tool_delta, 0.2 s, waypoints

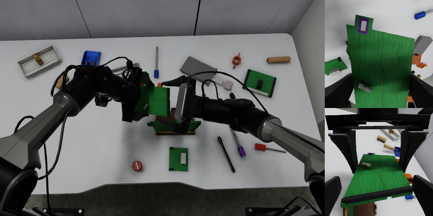R 0 660 303, -87 40 30, 18 -32 93, 99. L -51 679 323, 48 85 21, 19 -33 92, 80. Camera 853, -1 92 40, 100 1 0

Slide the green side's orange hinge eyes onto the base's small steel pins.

R497503502499499500497 L500500500500500500459
